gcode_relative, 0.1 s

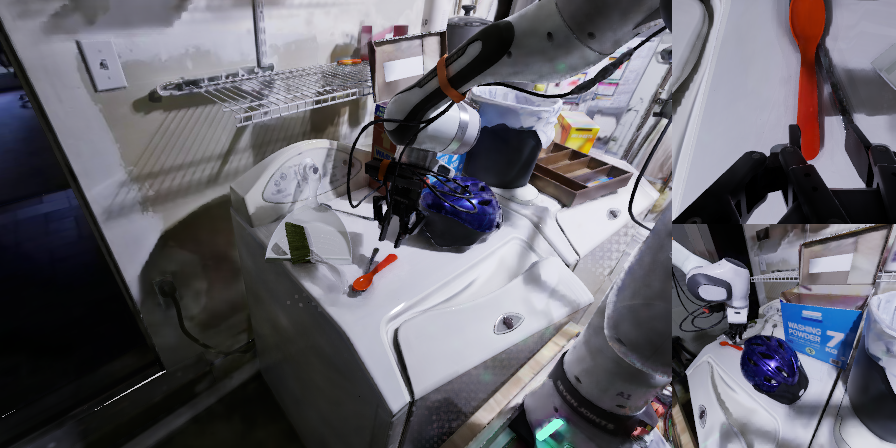R 444 39 62, -12 34 -93, 97 25 -4, 38. Camera 4 521 561, 66 -48 -58, -58 -81 2

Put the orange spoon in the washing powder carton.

G91 G1 X-0.3 Y-0.1 Z-3.0 A0.0 B0.0 C0.0 S38.0
